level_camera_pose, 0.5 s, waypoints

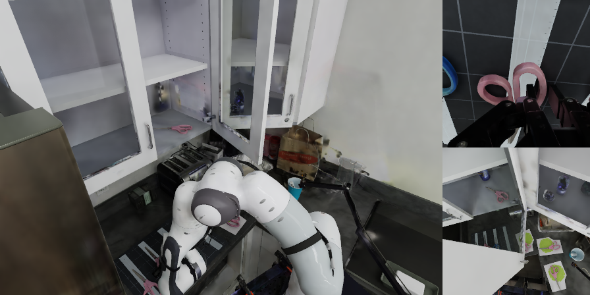R -258 1046 643, -34 91 23, -56 0 -83, 22. Camera 1067, 0 54 84, 100 0 0
R436762411466591523444500417022

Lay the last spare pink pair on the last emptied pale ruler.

R443732422465590525443500418022
